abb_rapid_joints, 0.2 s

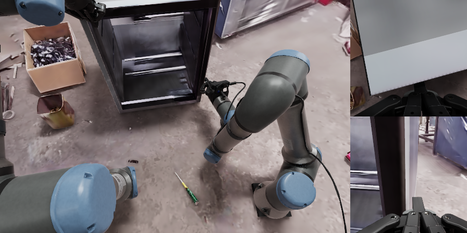R joints -36 -126 -136 67 53 8, 552 -121 175, 94 27 -21, 28 -96 0, 0. L joints -79 -73 -82 -89 84 13, 456 307 553, 44 -3 -90, -7 -100 0, 1. Camera -143 47 938, 53 -1 -85, 0 -100 1
T_ROB_R: MoveAbsJ [-35.9,-125.9,-135.7,66.6,52.9,8.0], vmax, fine, tool0;
T_ROB_R: g_MoveTo 0.0;
T_ROB_L: MoveAbsJ [-79.3,-73.1,-82.2,-89.4,83.9,12.5], vmax, fine, tool0;
T_ROB_L: g_MoveTo 0.8;

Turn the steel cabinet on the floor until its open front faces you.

T_ROB_R: MoveAbsJ [-34.5,-125.9,-135.5,66.1,51.5,8.4], vmax, fine, tool0;
T_ROB_L: MoveAbsJ [-78.4,-73.3,-82.0,-88.9,83.3,13.6], vmax, fine, tool0;
T_ROB_L: g_MoveTo 0.6;
